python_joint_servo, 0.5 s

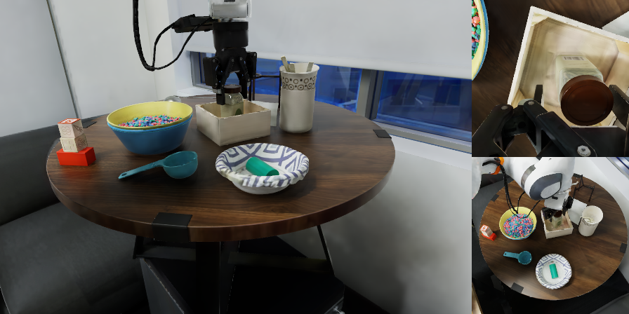R joints -16 22 19 -101 -9 122 98, 647 13 82, 0 0 -100, 100 -2 0, 69. Camera 152 -479 258, 65 64 -42, 69 -72 -3
arm.servo_j([-0.282, 0.380, 0.340, -1.767, -0.152, 2.131, 1.703])
arm.gripper.move(0.069)

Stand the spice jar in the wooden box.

arm.servo_j([-0.300, 0.195, 0.354, -1.727, -0.072, 1.919, 1.654])
arm.gripper.move(0.070)
